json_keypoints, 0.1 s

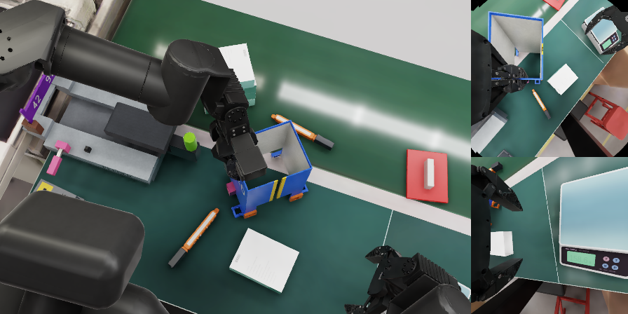R 241 -417 77, -1 31 -95, -99 14 6, 108. L 362 -113 188, -21 -16 -96, -65 76 1, 4. Camera 51 -217 1200, 32 11 -94, 34 -94 0
{"right": {"points": [242.6, -454.4, 190.6, 304.4, -426.6, 72.7, 177.9, -408.2, 80.3]}, "left": {"points": [387.0, -93.4, 303.8, 354.6, -104.1, 188.1, 369.9, -122.1, 188.0]}}

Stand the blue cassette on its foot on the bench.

{"right": {"points": [236.7, -458.8, 182.3, 300.6, -433.4, 65.0, 174.0, -416.0, 69.5]}, "left": {"points": [388.4, -92.8, 304.3, 357.9, -104.1, 188.4, 370.8, -119.4, 188.2]}}
